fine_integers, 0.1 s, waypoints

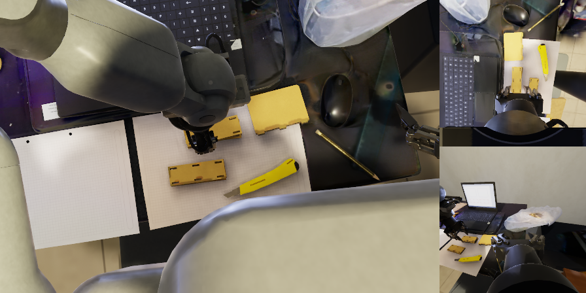R 294 -328 191, 78 24 -59, 27 -96 -3, 89. L 303 26 41, 0 0 -100, -99 -14 0, 50. Camera 103 13 1071, 16 -2 -99, -11 -99 0
29370,-32776,19058,-26487,-3413,-13468,8940,30324,2612,4074,23727,-20562,-43,5003

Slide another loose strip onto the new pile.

29370,-32776,19058,-26487,-3413,-13468,8940,30646,2625,3412,23757,-20558,-15,5012
